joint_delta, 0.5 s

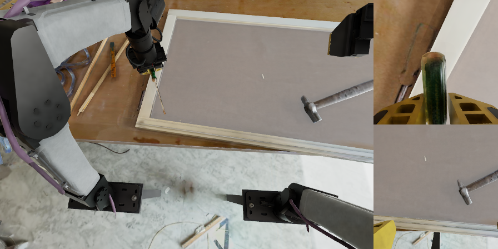R joints -14 78 97 -83 -7 -12, 275 -296 295, 44 2 -90, 1 -100 -1, 94. L joints -17 113 88 -56 -7 -37, 393 147 76, 18 7 -98, 35 -94 0, 19. Camera 27 -8 545, 35 6 -93, 5 -100 -4

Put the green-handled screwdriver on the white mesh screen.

L419541584399454133481
